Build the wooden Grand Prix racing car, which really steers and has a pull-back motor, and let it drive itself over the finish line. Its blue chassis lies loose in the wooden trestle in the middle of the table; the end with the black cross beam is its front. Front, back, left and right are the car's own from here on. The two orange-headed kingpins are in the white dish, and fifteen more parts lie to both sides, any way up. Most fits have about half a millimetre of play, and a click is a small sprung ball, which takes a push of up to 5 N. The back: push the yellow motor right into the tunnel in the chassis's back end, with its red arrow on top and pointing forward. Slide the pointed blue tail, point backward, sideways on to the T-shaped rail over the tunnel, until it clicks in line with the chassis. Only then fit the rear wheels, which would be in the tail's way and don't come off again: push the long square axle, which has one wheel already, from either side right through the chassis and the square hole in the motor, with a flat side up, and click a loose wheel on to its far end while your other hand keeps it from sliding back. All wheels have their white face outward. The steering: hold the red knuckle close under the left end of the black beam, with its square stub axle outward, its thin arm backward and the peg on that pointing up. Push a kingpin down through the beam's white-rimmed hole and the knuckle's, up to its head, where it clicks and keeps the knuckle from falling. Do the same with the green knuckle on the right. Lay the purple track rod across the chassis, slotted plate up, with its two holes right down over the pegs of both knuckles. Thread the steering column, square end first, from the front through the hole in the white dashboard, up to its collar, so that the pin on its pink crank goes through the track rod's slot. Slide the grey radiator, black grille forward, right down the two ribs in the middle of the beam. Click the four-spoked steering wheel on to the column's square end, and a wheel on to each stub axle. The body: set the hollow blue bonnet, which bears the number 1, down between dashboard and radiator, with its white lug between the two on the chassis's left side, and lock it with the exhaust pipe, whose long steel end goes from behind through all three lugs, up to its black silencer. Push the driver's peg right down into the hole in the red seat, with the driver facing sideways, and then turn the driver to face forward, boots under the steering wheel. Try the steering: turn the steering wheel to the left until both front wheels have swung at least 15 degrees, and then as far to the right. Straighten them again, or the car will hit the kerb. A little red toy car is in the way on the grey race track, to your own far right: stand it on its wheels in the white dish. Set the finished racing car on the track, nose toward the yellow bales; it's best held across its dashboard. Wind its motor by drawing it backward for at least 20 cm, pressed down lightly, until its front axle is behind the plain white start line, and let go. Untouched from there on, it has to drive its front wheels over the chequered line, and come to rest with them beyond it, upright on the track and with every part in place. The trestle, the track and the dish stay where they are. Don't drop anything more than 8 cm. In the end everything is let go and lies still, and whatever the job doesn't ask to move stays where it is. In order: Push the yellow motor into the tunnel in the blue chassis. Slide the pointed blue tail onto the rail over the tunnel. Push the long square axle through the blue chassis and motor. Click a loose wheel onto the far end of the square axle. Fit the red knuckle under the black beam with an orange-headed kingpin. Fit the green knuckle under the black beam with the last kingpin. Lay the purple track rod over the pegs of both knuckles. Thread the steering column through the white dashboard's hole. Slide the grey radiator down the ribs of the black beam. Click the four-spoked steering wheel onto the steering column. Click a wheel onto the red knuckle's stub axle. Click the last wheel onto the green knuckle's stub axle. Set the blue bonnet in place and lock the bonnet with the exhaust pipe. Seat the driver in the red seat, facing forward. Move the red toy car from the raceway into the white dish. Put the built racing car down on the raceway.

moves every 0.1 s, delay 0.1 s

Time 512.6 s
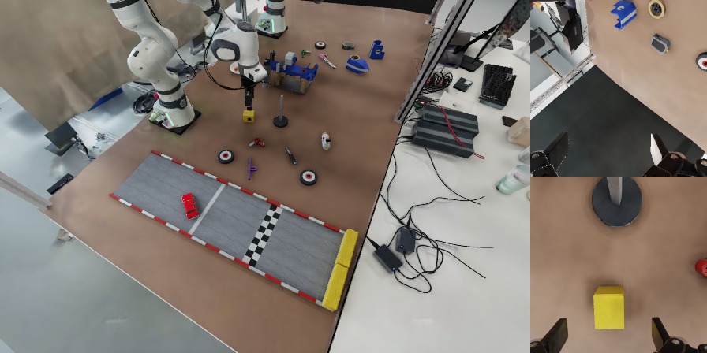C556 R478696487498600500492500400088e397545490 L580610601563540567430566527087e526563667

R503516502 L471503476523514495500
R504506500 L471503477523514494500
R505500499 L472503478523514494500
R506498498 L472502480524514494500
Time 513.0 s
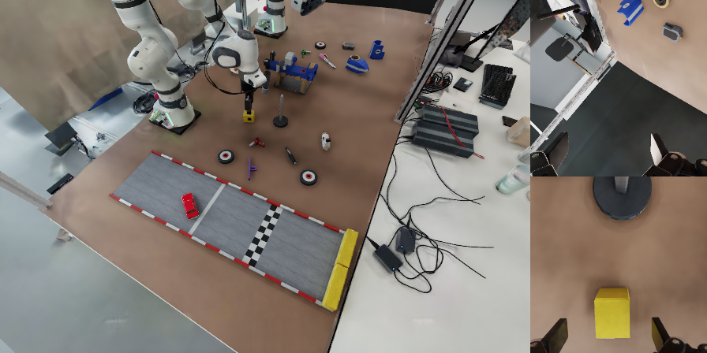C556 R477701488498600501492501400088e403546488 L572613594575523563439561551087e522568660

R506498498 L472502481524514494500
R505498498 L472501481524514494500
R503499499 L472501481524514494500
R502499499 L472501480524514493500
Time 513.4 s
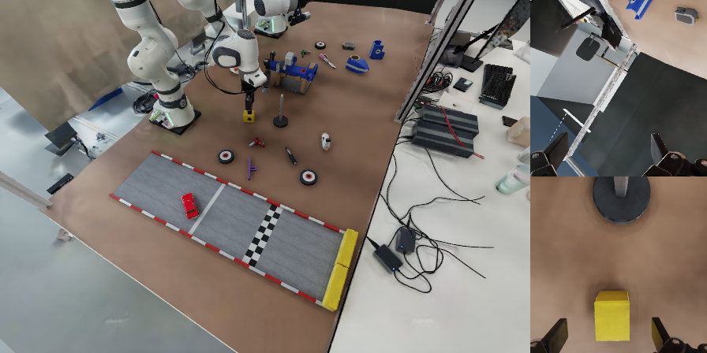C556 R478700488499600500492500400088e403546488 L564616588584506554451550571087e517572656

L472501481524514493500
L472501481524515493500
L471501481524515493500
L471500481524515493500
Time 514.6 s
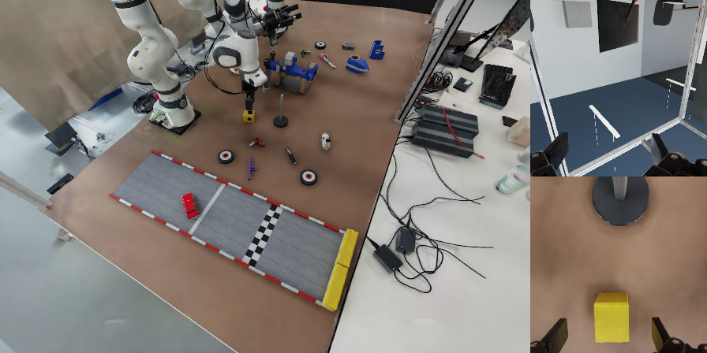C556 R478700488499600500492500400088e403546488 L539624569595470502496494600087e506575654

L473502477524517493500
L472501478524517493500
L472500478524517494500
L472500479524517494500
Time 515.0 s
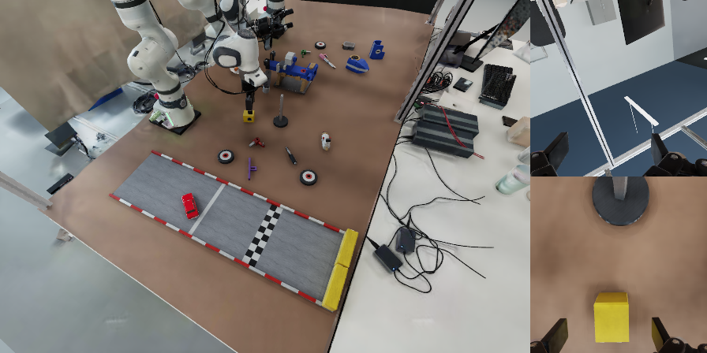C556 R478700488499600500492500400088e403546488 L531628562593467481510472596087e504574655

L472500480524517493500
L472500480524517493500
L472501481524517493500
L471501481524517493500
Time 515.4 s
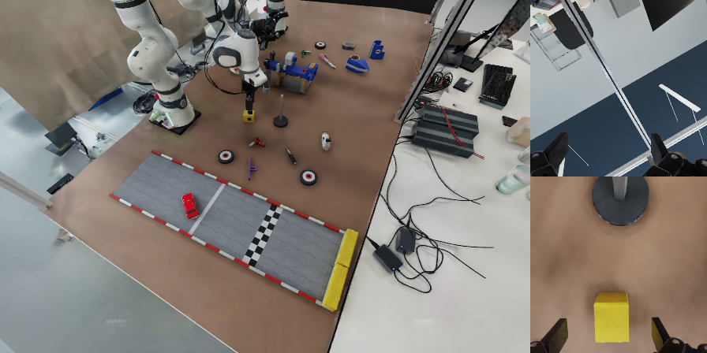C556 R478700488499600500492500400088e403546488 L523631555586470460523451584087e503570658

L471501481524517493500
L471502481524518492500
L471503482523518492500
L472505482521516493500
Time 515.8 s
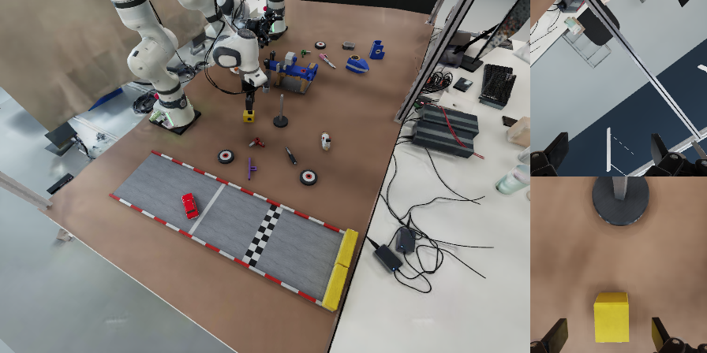C556 R478700488499600500492500400088e403546488 L513634548577477440532433567087e504566662

L475505484518513494500
L478504485515511495500
L482503488512509495500
L486503490509507496500
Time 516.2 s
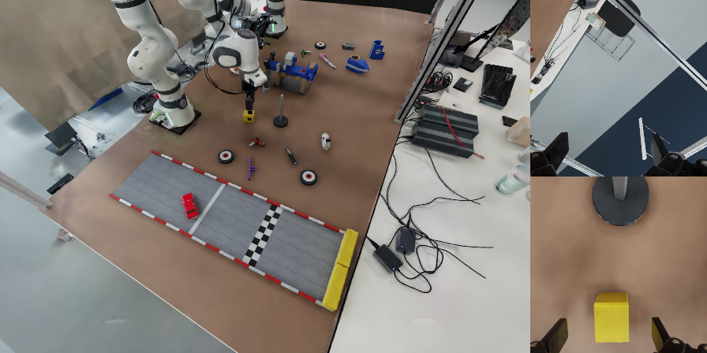C556 R478700488499600500492500400088e403546488 L507637543569485429536422552087e504564665

L489503492507505497500
L490502493505504498500
L491502493504504498500
L491502492504504498500
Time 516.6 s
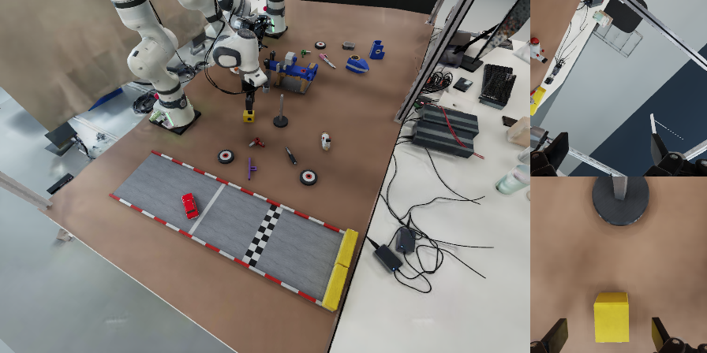C556 R478700488499600500492500400088e403546488 L504639542566487426536419547087e504564665

L490503492504504498500
L490504491504503498500
L492503492503502498500
L493501493502502499500
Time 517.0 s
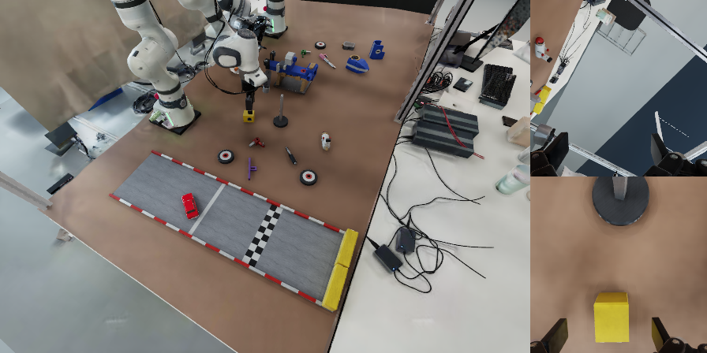C556 R478700488499600500492500400088e403546488 L503640541565488425536418544087e504564665

L494500493
L494500493
L494499493
L494499493
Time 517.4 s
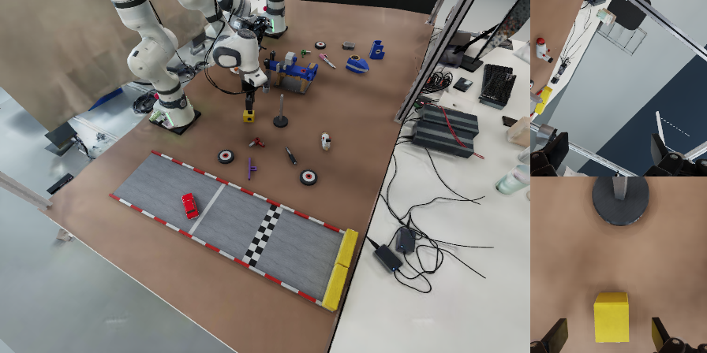C556 R478700488499600500492500400088e403546488 L503641541565489425537418544087e504564665

L495499494
L497500495
L498501497
hold
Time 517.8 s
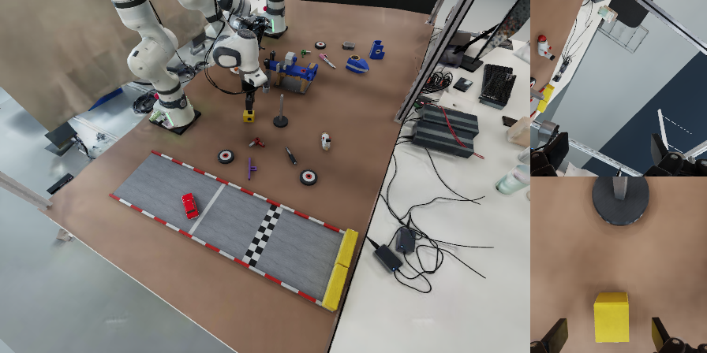C556 R478700488499600500492500400088e403546488 L501640539564489424537417543087e504564664

hold
hold
hold
hold
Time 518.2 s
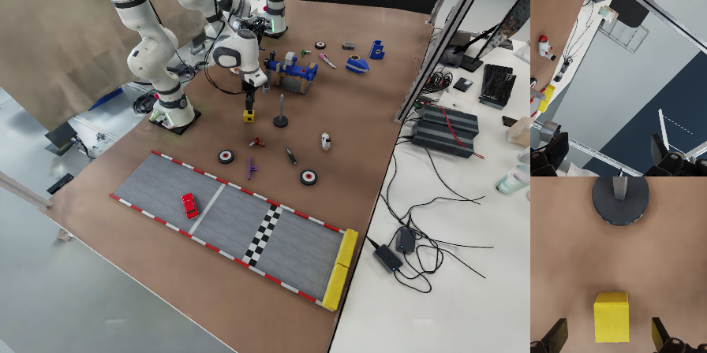C556 R478700488499600500492500400088e403546488 L501641539564489424537417542087e504565664

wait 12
R501509500500500500490
R501518500500500500490
R502525500500500499492
R504528500
R505526501
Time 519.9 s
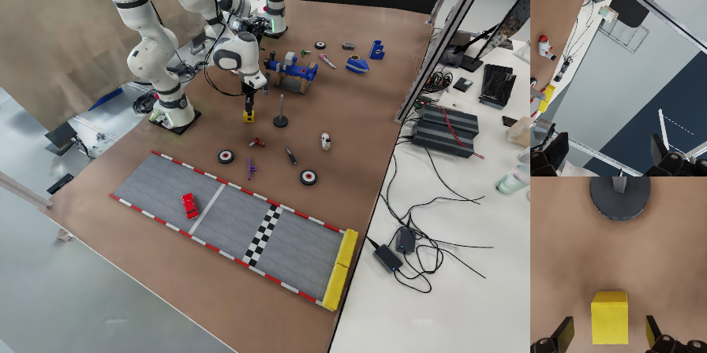C556 R477704487498600499493499400078e407547487 L501641539564489424537417542087e504565664

R506521501
R507517501
R508514500
R508512500
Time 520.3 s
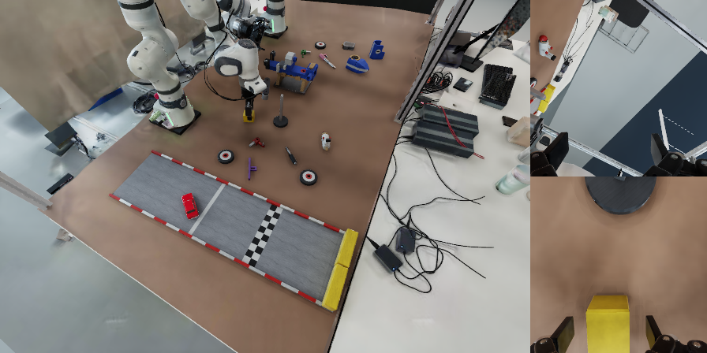C556 R477710487497600500493499400078e413549484 L501641539564489424537417542087e504565664

R508511501
R508511502
R508511502
R508509503
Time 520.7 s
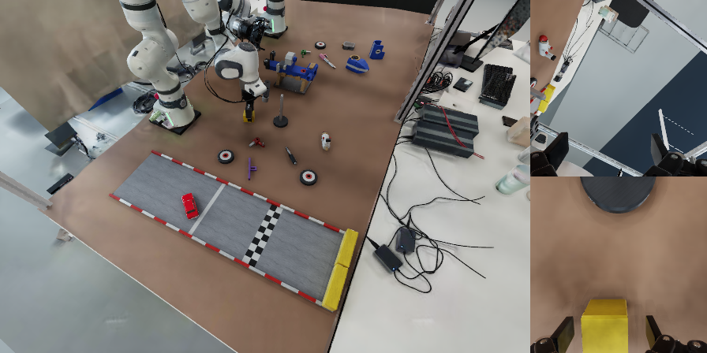C556 R477712487498600500492499400078e416550483 L501641539564489424537417542087e504565664

R508507503
R508504504501501498482
R507503504500501498482
R507502504500500498485
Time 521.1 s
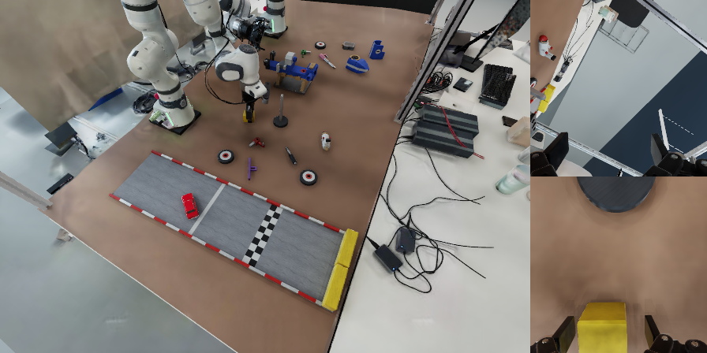C556 R477713487497600500492500400066e418551482 L501641539564489424537417542087e504565664

R506502504500500498494
R506502504
R504501502
R502501501
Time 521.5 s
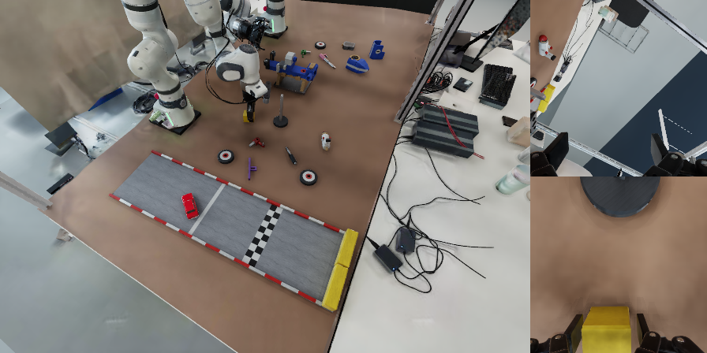C556 R478714488499600500492500400060e419551482 L501641539564489424537417543087e504565664

hold
hold
hold
hold
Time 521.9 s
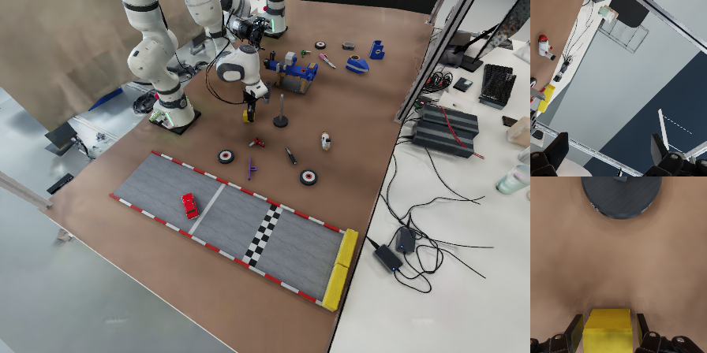C556 R479714488499600500492500400060e419551482 L501641539564489424537417543087e504565664

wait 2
R500499500500500500460
R500499500500500500460
R500499500500500500460
R500499500500500500460
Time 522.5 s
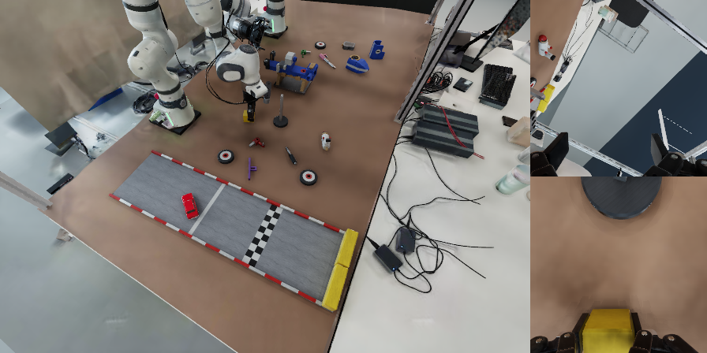C556 R479714488499600500492500400045e419551482 L501641539564489424537417543087e504565664

R499499500500500500460
R499499500500500500460
R499499500500500500460
hold
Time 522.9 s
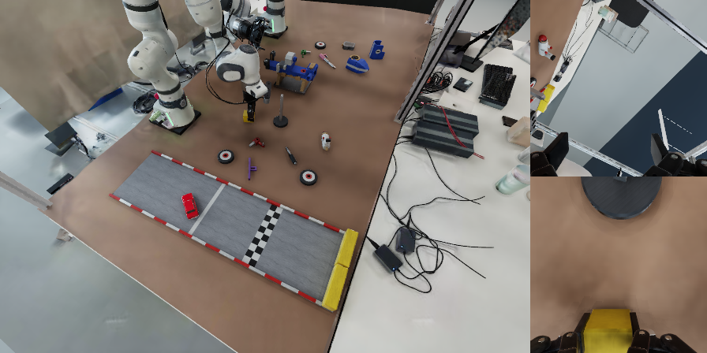C556 R479714488499600500492500400045e418551483 L501641539564489424537417543087e504564664

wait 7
R500484500501500500490 L500499502498500503500
R500469501501501501490 L499499503496500506500
R499467500 L499499504496500507500
R501459503505500507490 L498500506493500511500
R504456508509501512490 L498500508491500515500
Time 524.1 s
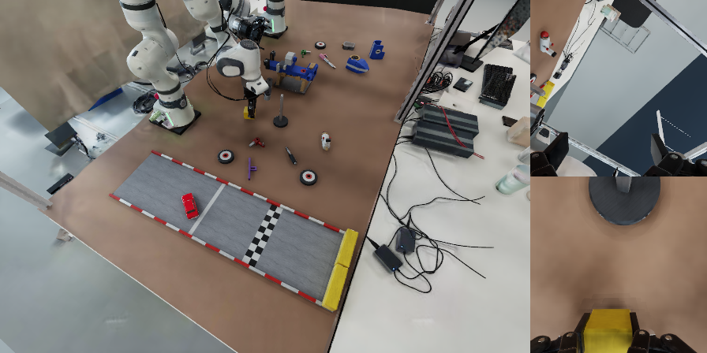C556 R480707489498600502490502401045e413549485 L500640540563489423541421546087e504564665

R505465508509501512490 L499501508493499513500
R512466512512501513490 L499500509492499515500
R513469516514502516490 L499500511490499518500
R515468521517503519490 L499500512488499521500
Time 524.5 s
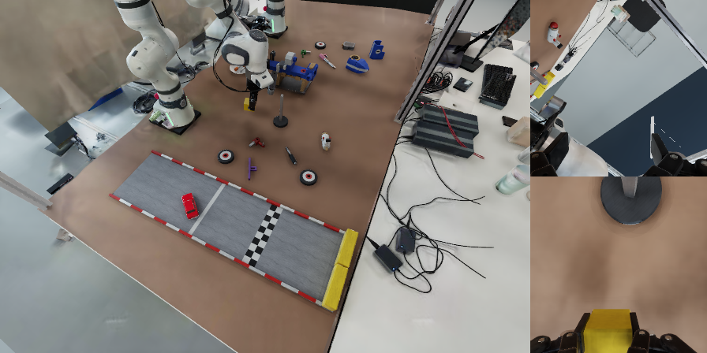C556 R480696492485598511487509401045e407547487 L499640541564491424552432552087e504563666

R520467523518503520490 L499500512487500522500
R524469525519503520490 L502500508488500521500
R526472526520504521490 L505500505489500520500
R527475526521504522490 L512501495493499515500
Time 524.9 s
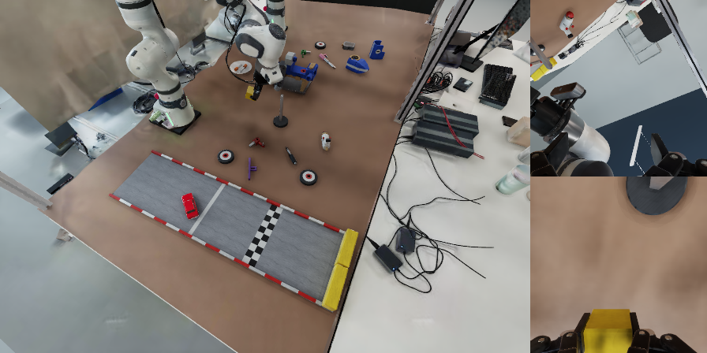C556 R484685500469591526480521404045e412549484 L499638544565493424564451560087e505562667

R527476526521505522490 L517502486497499510500
R529476526520505523490 L514504486500499507500
R529476526520505523490 L508505487501500505500
R530476527519506523490 L501505489501501504500
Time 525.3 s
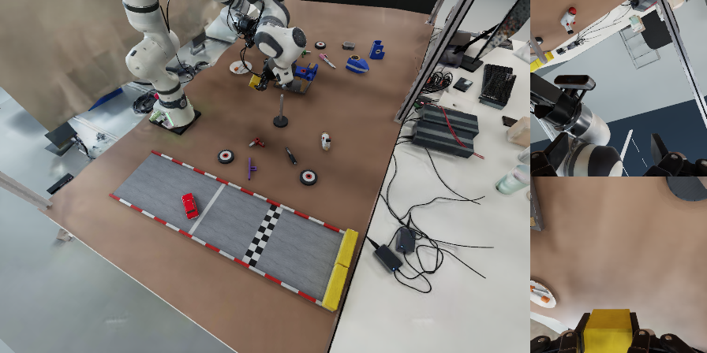C556 R489676508453577543472533410045e424554479 L504638543567494426565458563087e506561668

R531475527519506523490 L497505491501501503500
R531475526519506524490 L496505491501502503500
R531475526519505524490 L496504491501502503500
R531475525519505524490 L497504492
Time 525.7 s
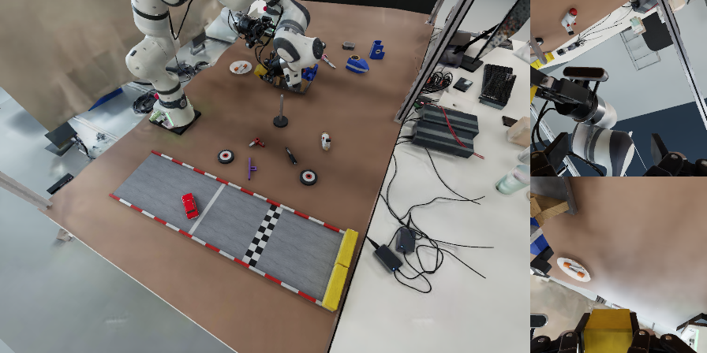C556 R495667517442558557460541418045e436562474 L503638542566495425567459562087e507561668

R532476526518505523490 L499502494
R532476526518505523490 L500502496
R532476525518505523490 L499502498
R525483516514503518490 L498502499
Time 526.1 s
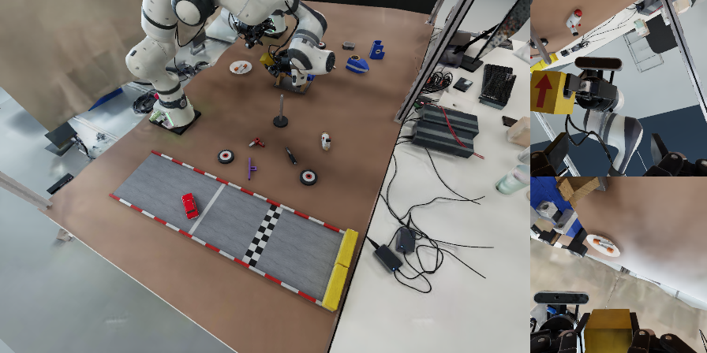C556 R501659526435534568447544427045e446573470 L503639540566496425568459561087e507561667

R524486513512503516490 L498502500
R522486511511503515490 L499502500
R521485511511503515490
R517489507509502512490
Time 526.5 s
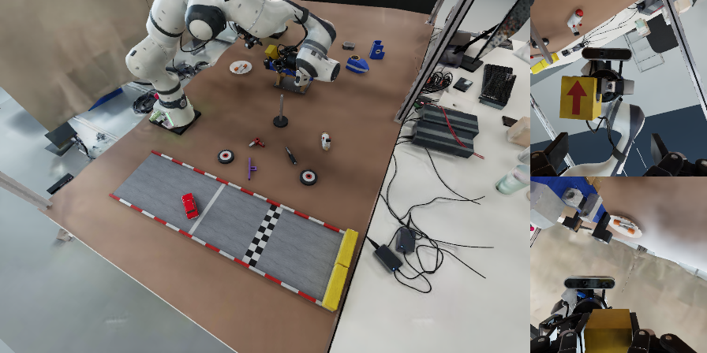C556 R506654532434518573440544434045e453581468 L503639540566496425568459561087e506561667

R516492505507501510490
R514494504505501508490
R513494504504501507490
R512494503503501506490
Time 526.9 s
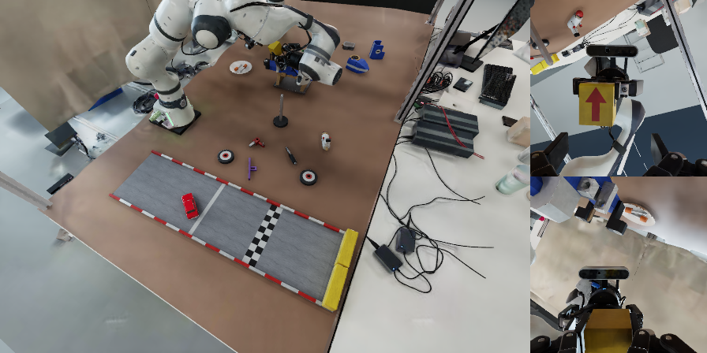C556 R509651534434511574436544437045e455586467 L503639540566497425568459561087e506562667

R511495503503501506490
R511495502503501506490
R510496503503501506490
R509499501502500506490
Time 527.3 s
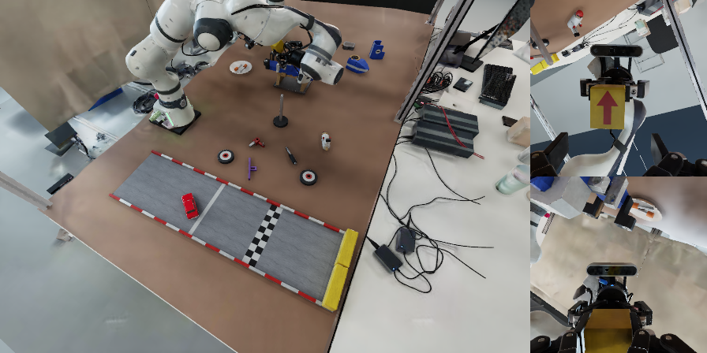C556 R511649536434508575435544438045e456587467 L503639540566497425568459561087e506562667

R507501499502500505490
R506502498501500504490
R506503498501500504490
R505502498501500504490
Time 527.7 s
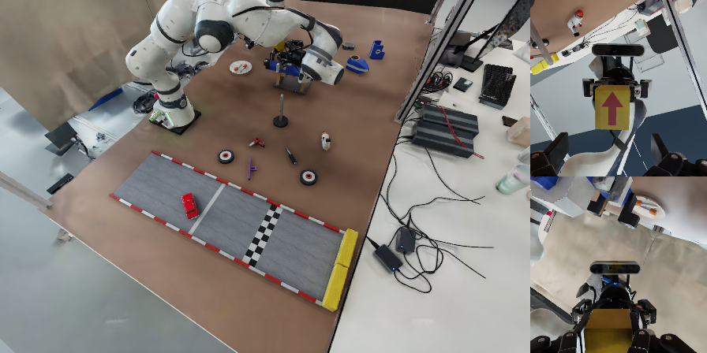C556 R511649537434507575434544439045e457589467 L503639540566496425568459561087e506562667

R505502498501500504490
R504503498501500503490
R503503499
R502502499
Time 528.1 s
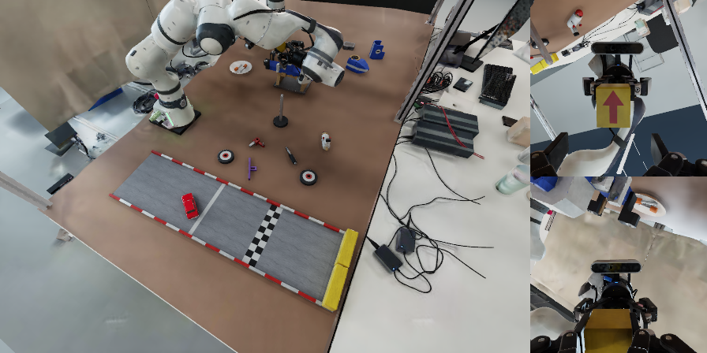C556 R512649536434504575433542439045e458590467 L503639540566496425568459561087e506562667

hold
hold
hold
hold
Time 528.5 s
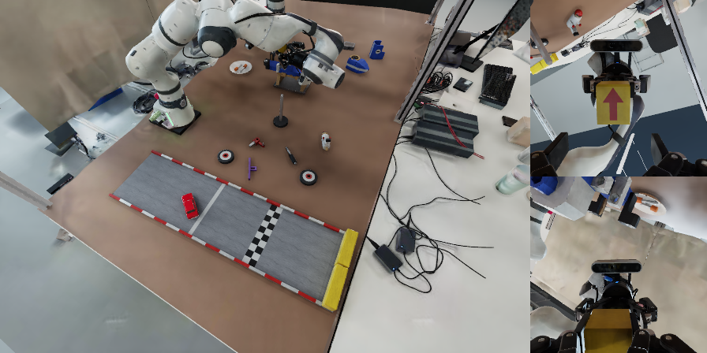C556 R513649536434503575433542439045e458592467 L503639540566496425568459561087e506562667

hold
hold
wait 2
L506499494501500500472
L513499488501500500472
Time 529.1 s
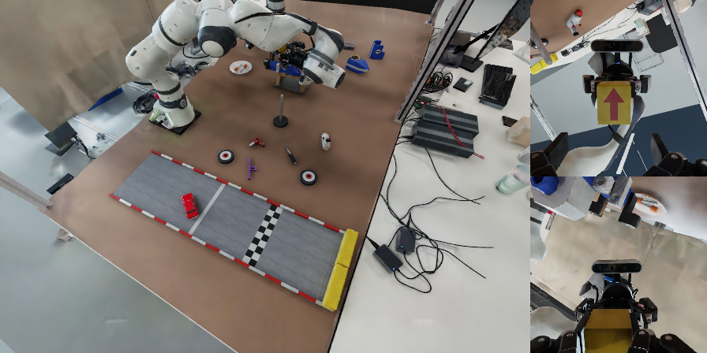C556 R513649536434503575433542439045e458592467 L503639540566496425568459561085e507562667

L518499482501500500475
L519500479501500500485
L516503479502500501495
L510504483503501501500
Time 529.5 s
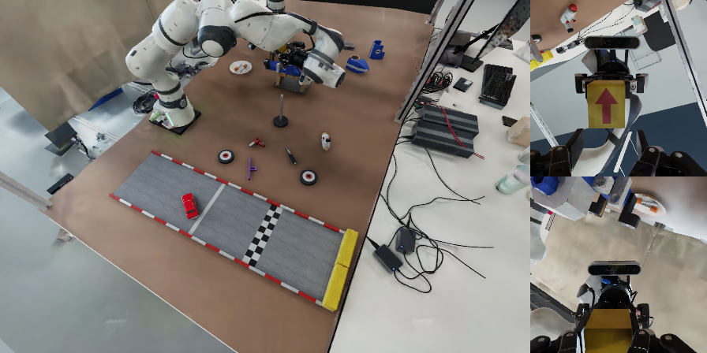C556 R513649536434504575433542439045e458591467 L509637537567494426566460563060e508563666

L507504484503501501500
R498501500 L505503486503502501500
L505503486503502501500
L505503487503502500500
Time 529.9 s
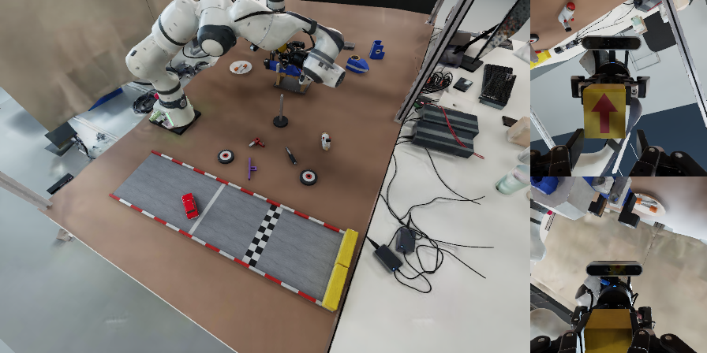C556 R512649536434504575433542439045e458591467 L511638534567494426567460563060e509564664

L506503487503501500500
L506504487504501500500
L504504488504501500500
L502503490504502500500
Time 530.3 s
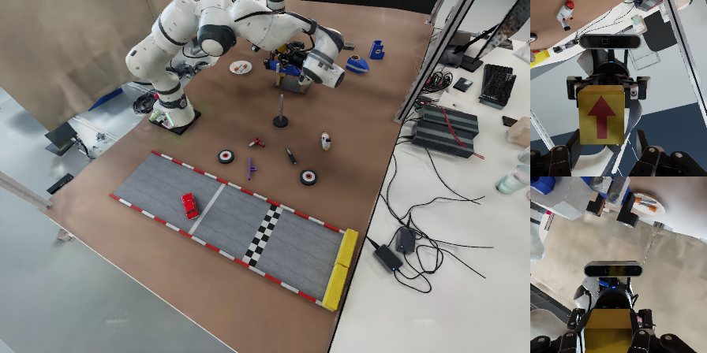C556 R512649536434504575433542439045e458591467 L513638532567494426566460563060e510564664

L501503492504502500500
L500503493503502500500
L500503494503502500500
L500503494503502500500
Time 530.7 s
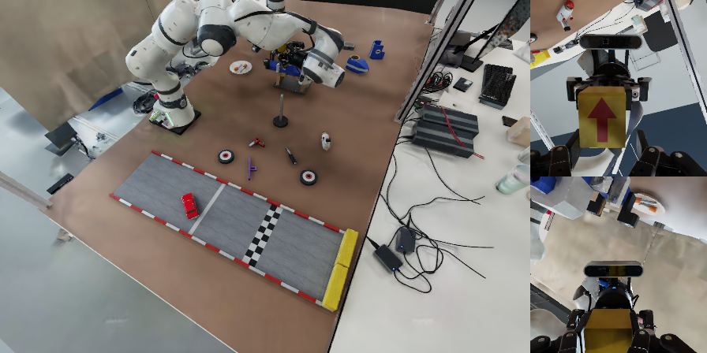C556 R512649536434504575433542439045e458591467 L513638531567495426567460563060e510564663

L500502495503501500500
L500501497502501500460
L500500499501500500460
L500500500501500500460
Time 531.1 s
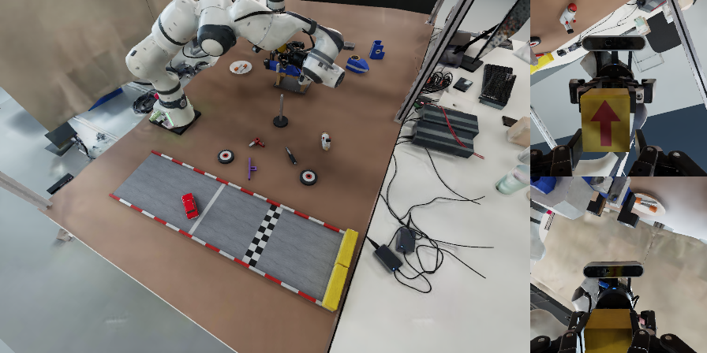C556 R512649536434504575433542439045e458591467 L513639530566496425568459561047e510564663

L500499501500500500460
L500499501500499500460
L500499501500499500460
L500499501500499500460
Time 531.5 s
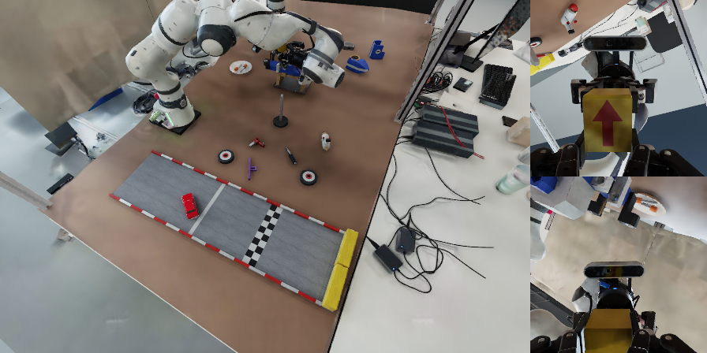C556 R512649536434504575433542439045e458591467 L513639530566497425568459561045e510564663

hold
hold
hold
hold
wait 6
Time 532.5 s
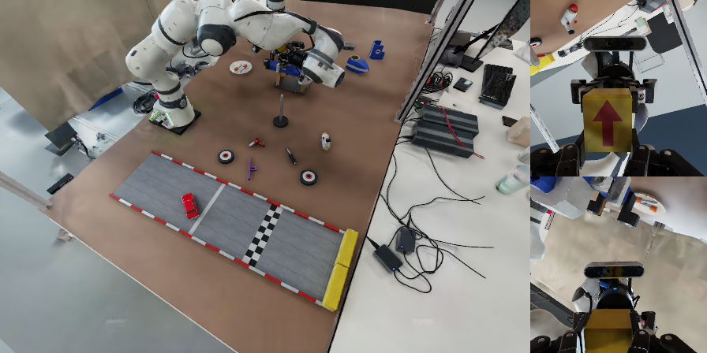C556 R512649536434504575433542439045e458591467 L512639530566497425568459561045e510564663

hold
hold
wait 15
R500500500500500500515
R500500500500500500515
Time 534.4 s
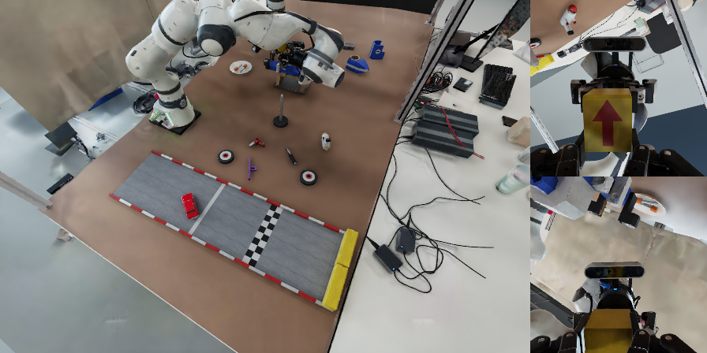C556 R512649536434504575433542439045e458591467 L513639530566497425567458561045e510565663

R500500500500500500515
R499499500500499500510
R497499502 L499504499
R497499504 L500504499
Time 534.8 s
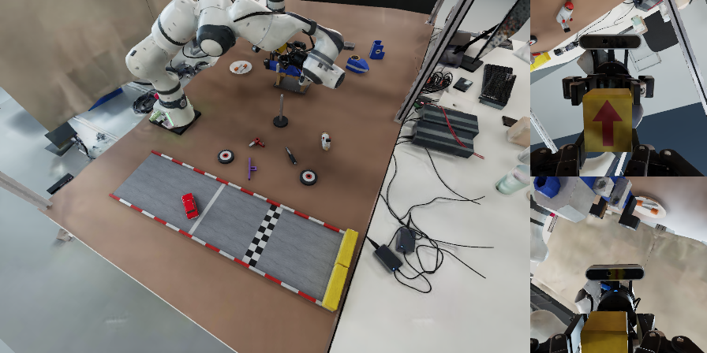C556 R513649535435505576432542440060e458591466 L513637530567495426566458562045e510565663

R497499504 L500504499
R497499503 L500504499
R498499502 L500504499
L500504499
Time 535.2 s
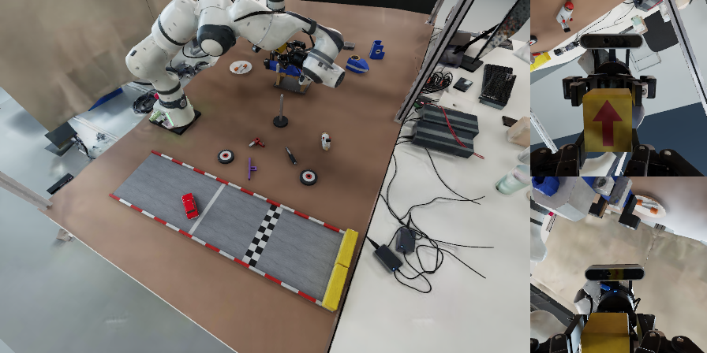C556 R513649536434505575433542439060e458591467 L513638530567495426566458562045e510565663

L500503499
R500499498 L501502500
R500499498
R500499498
